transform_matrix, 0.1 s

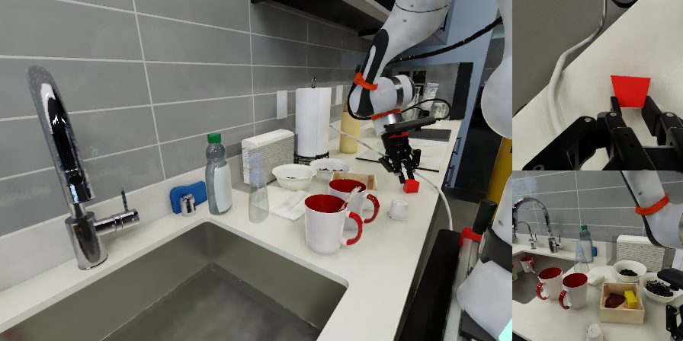R 246 -418 202, -44 21 -87, 65 75 -14, 29. Camera 94 462 519, 64 -69 -33, -74 -67 -4
matrix: -0.626 0.646 -0.437 0.246 0.625 0.751 0.215 -0.418 0.467 -0.139 -0.874 0.202; gripper: 0.029

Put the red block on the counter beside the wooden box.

matrix: -0.627 0.645 -0.437 0.246 0.624 0.752 0.213 -0.418 0.466 -0.139 -0.874 0.202; gripper: 0.005
